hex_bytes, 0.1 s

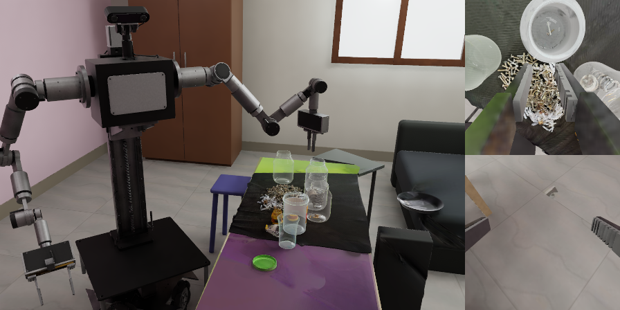R -582 908 1118, 40 64 -66, -86 1 -51, 92. L 374 637 1838, 1 100 0, 56 -1 -83, 21. Base. Camera 860, 0 34 94, 100 0 0

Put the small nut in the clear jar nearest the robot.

8008008008008008000007E17FD82E8087F6836C33800800800
